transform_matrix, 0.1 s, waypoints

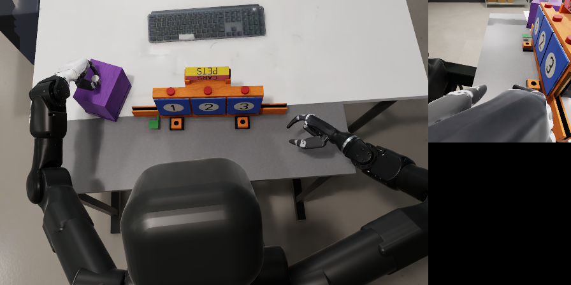R 389 -238 167, -7 89 -45, 100 8 0, 35, tips -22 88 168, -23 142 175, -27 102 120, -46 104 116, -64 103 111. L 585 326 147, 7 -40 -92, 99 15 1, 21, tips -5 93 164, -5 136 174, 7 100 122, 26 105 118, 44 108 116. Camera 55 -34 1146, 31 1 -95, -2 -100 -2
right matrix: -0.039 0.997 -0.070 0.389 0.451 0.080 0.889 -0.238 0.892 0.003 -0.453 0.167; gripper: 0.035; thumb: -0.022 0.088 0.168; index: -0.023 0.142 0.175; middle: -0.027 0.102 0.120; ring: -0.046 0.104 0.116; little: -0.064 0.103 0.111
left matrix: -0.130 0.989 0.069 0.585 0.906 0.147 -0.397 0.326 -0.403 0.010 -0.915 0.147; gripper: 0.021; thumb: -0.005 0.093 0.164; index: -0.005 0.136 0.174; middle: 0.007 0.100 0.122; ring: 0.026 0.105 0.118; little: 0.044 0.108 0.116

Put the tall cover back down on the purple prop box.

right matrix: -0.039 0.997 -0.070 0.390 0.451 0.080 0.889 -0.237 0.892 0.003 -0.453 0.169; gripper: 0.038; index: -0.023 0.141 0.175
left matrix: -0.133 0.989 0.070 0.585 0.907 0.150 -0.393 0.326 -0.399 0.011 -0.917 0.144; gripper: 0.046
